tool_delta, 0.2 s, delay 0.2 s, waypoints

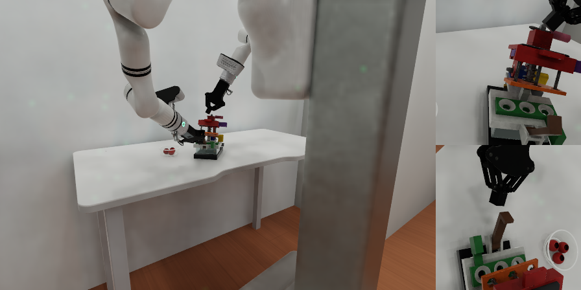R -39 89 922, -50 86 -2, -83 -47 31, 0. L -63 184 795, 37 50 78, 93 -27 -26, 0. Camera 273, 0 24 97, 100 0 0

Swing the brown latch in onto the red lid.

R501498511500500500500 L500500500500500500500
